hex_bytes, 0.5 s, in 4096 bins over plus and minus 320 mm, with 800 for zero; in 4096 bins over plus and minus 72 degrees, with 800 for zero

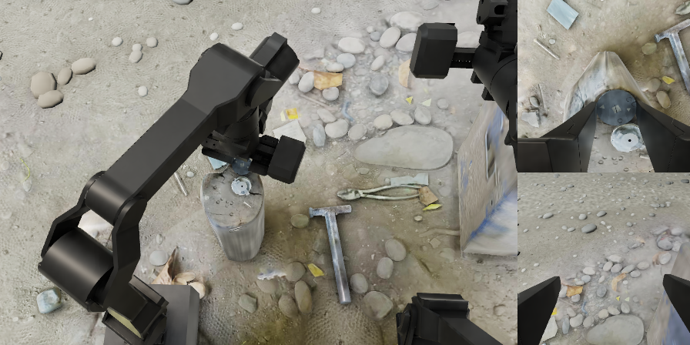R 279 497 390, 5 51 86, 100 -1 -6, 86. L -34 679 283, 0 100 0, 93 0 -36, 30. Camera 881, -1 93 36, 100 1 0

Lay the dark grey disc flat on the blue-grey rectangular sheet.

80080080080080080000082080575A7EA85D7FFAFC
